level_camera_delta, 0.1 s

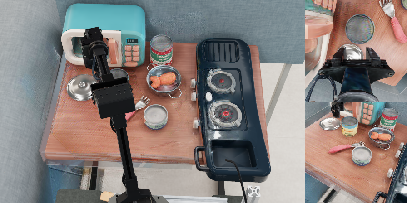R -143 1017 774, 0 100 4, 28 4 -96, 43. Camera 1102, 0 83 56, 100 0 0

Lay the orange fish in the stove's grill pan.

R541492500503499501501
